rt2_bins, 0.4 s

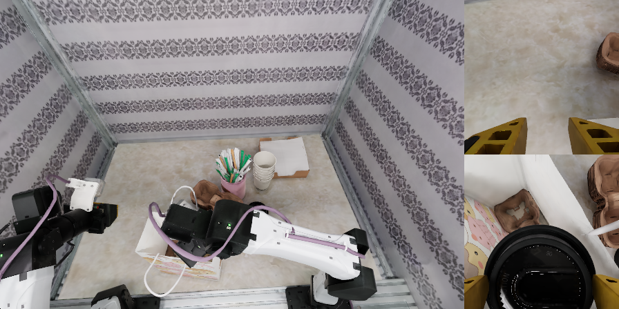R 130 52 277, 31 33 -89, 75 -66 2, 74. L 220 306 296, 69 -13 -71, -18 -98 0, 30. Camera -65 -38 849, 63 -2 -77, -5 -100 -2

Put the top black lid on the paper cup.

0 128 128 128 129 128 129 56 128 128 128 128 128 128 171
